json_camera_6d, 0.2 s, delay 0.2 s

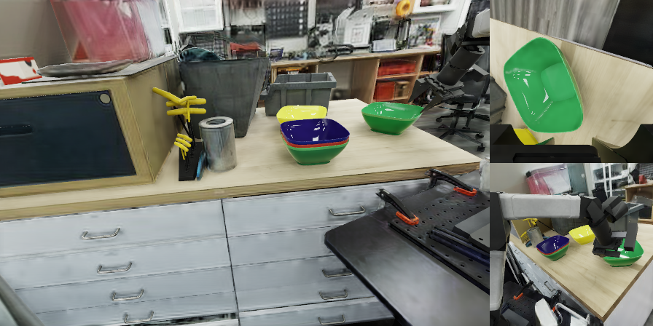R 585 -198 806, -4 57 82, 35 78 -52, 54. Camera 387, -8 -88 -47
{"arm": {"position": [0.585, -0.198, 0.806], "rotation": [0.938, -0.266, 0.224, 0.346, 0.780, -0.522], "gripper": 0.054}}

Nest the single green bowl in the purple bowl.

{"arm": {"position": [0.585, -0.181, 0.806], "rotation": [0.950, -0.206, 0.236, 0.307, 0.761, -0.572], "gripper": 0.054}}
